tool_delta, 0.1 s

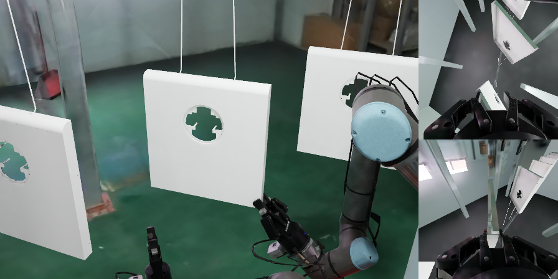R 137 700 954, -65 -73 22, -32 0 -95, 31. L -161 838 974, -9 -99 12, 21 -14 -97, 63. Camera 1495, 0 48 88, 100 0 0

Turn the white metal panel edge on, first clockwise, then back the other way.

R504470499486489517499 L495488574494496488500
